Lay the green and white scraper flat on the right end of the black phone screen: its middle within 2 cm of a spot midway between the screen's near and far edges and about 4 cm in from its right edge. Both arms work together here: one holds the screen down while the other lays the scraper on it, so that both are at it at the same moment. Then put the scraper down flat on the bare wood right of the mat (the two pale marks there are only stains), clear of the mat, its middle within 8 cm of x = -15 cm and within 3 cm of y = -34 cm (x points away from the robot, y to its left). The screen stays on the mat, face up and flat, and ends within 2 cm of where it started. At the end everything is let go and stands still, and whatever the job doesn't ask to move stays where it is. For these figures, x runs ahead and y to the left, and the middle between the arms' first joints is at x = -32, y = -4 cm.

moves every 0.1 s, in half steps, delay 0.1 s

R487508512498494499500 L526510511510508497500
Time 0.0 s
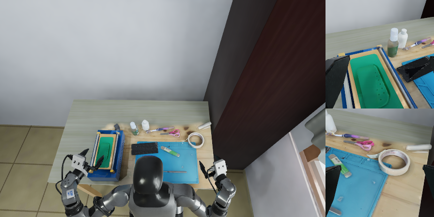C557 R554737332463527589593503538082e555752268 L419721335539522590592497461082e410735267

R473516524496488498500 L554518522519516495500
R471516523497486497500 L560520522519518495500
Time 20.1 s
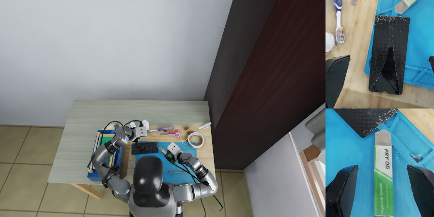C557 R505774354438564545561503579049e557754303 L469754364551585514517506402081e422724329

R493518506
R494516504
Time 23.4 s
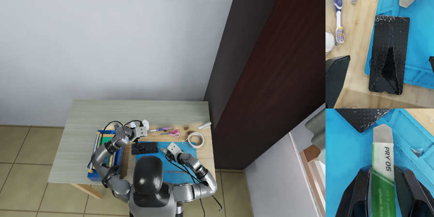C557 R506774353440566546564504577021e556755303 L469754364551585514517506402081e422724329

R549470490507520503490e528476453
R552470493510522502490e529470445
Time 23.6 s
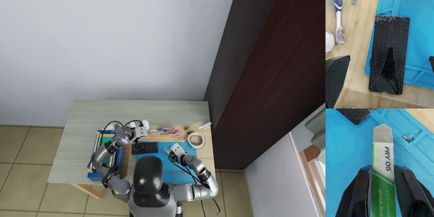C557 R512773350444567549569505572021e558754299 L469754364551585514517506402081e422724329

R557470493511524505490
R549472496513522505490
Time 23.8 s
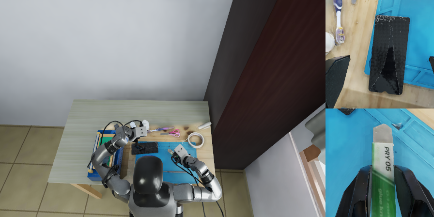C557 R517773348448568552573505568020e560751294 L469754364551585514517506402081e422724329

R554468501516524502490
R563472494514526502490
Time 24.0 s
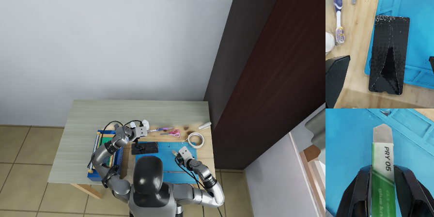C557 R521772346451567556578506562020e561750288 L469754364551585514517506402081e422724329

R560478496513524501490
R562476497513524499490
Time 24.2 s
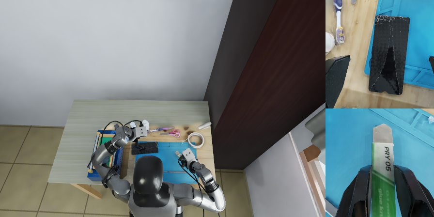C557 R527772344455567559583506556020e561749282 L469754364551585514517506402081e422724329

R569478496513526499490e493480439
R563482494512524498490e493480443
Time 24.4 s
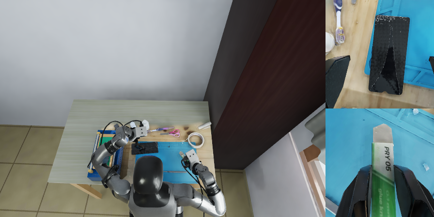C557 R532772342459567562586506550020e560748277 L469754364551585514517506402081e422724329

R566478497513526499490
R573480496513528499490
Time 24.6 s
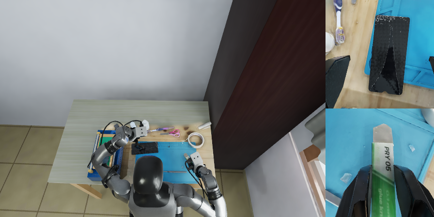C557 R537772340464567565590506544020e559746271 L469754364551585514517506402081e422724329

R566484492510524497490
R570484492510524496490
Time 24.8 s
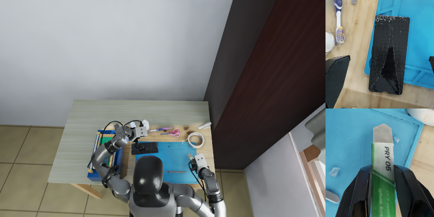C557 R543772338469566568593506536020e558746268 L469754364551585514517506402081e422724329

R575488490510526496490
R567492489508524497490
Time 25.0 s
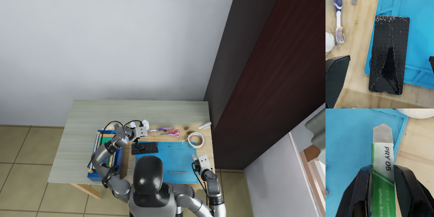C557 R548772337474566571595506530020e556745265 L469754364551585514517506402081e422724329

R563496494509522495490
R557504493509520495490
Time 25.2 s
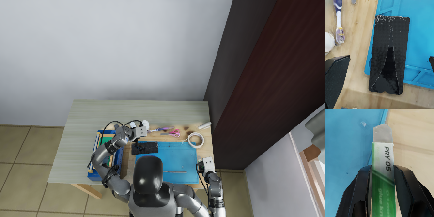C557 R553772335479566572597506523020e555745262 L469754364551585514517506402081e422724329

R558508491509520495490
R536502496507512494490
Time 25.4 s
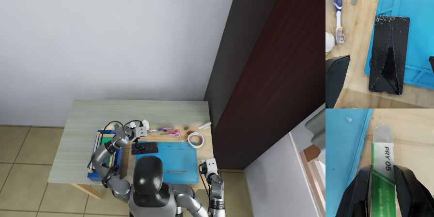C557 R558773334484565574598505516020e553745260 L469754364551585514517506402081e422724329

R521508502506506496490
R508512506506502496490
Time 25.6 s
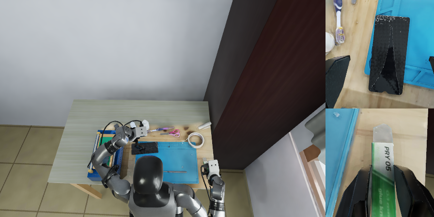C557 R560775333487565575599505513020e552746259 L469754364551585514517506402081e422724329

R508516506506500496490e496500494
R506512507506500496490e498498495
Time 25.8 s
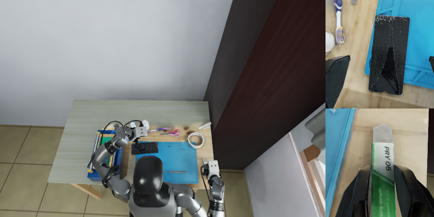C557 R560777333487565575599505513020e552746259 L469754364551585514517506402081e422724329

R508508506506500496490
R508502508506500496490
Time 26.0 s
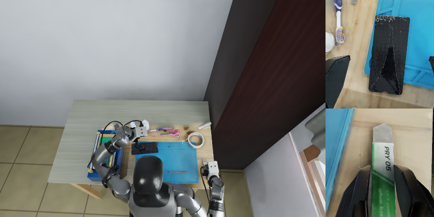C557 R560779333486565575599506513020e552746259 L469754364551585514517506402081e422724329

R508502506506500496490
R507502505506502496490
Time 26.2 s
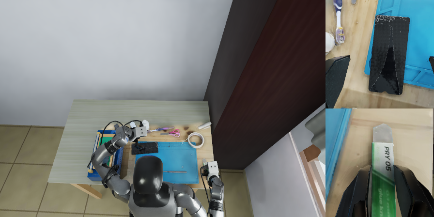C557 R560780333487564575599505513020e551747259 L469754364551585514517506402081e422724329

R506506502
R506508500
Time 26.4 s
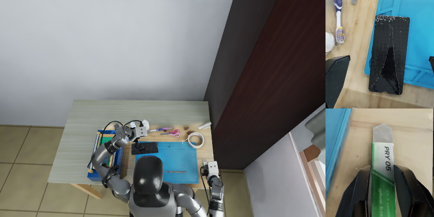C557 R560780334487563577599504514020e551747259 L469754364551585514517506402081e422724329

R507508499
R506508496
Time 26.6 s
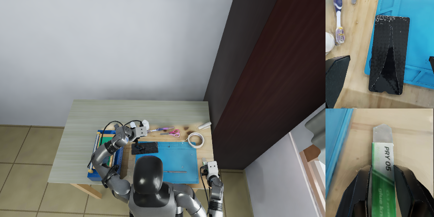C557 R560780334487562578599503514020e551747259 L469754364551585514517506402081e422724329

R507506494
R507506494
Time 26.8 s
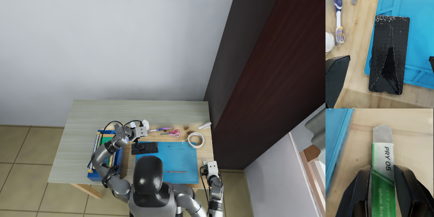C557 R560780335487561578599503514020e551748259 L469754364551585514517506402081e422724329

R507506494
R507506494
R507506494
R507506494
R507506494
R507506494
R507506494
R507506494
R507506494
R508506492496502498524
